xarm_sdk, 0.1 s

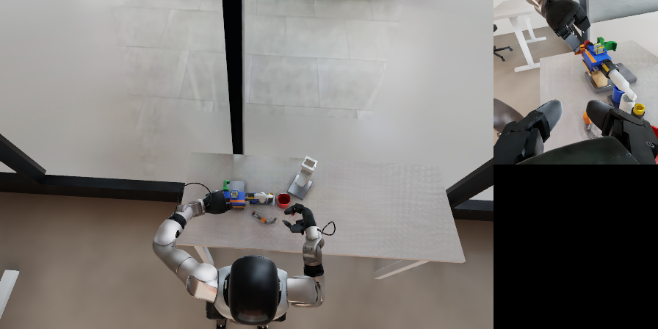R 279 -116 167, 16 92 -36, 97 -21 -10, 26, tips -12 65 128, -12 100 126, -47 42 59. L 333 148 109, 39 4 -92, 8 -100 -1, 15, tips 5 72 123, 6 94 129, 45 42 56. Camera -99 14 1254, 48 3 -88, 6 -100 1
right.set_servo_cartesian([278.6, -116.3, 167.4, -164.0, -67.8, 62.7])
right.set_gripper_position(234)
right.move_thumb(-11.7, 65.2, 128.1)
right.move_index(-12.1, 99.7, 125.6)
right.move_middle(-47.4, 41.9, 59.0)
left.set_servo_cartesian([333.1, 148.3, 109.3, -179.6, -23.2, 4.5])
left.set_gripper_position(133)
left.move_thumb(4.9, 72.4, 122.7)
left.move_index(6.1, 94.1, 128.6)
left.move_middle(45.1, 41.8, 55.6)

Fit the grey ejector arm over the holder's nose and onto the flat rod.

right.set_servo_cartesian([286.4, -90.5, 137.4, -166.8, -63.6, 60.3])
right.set_gripper_position(294)
right.move_thumb(-11.6, 65.3, 128.1)
right.move_index(-12.0, 99.4, 125.5)
left.set_servo_cartesian([333.1, 148.4, 109.2, -179.6, -23.1, 4.5])
left.set_gripper_position(0)
left.move_thumb(4.9, 72.6, 122.7)
left.move_index(6.3, 94.7, 128.8)
left.move_middle(45.1, 41.8, 55.5)
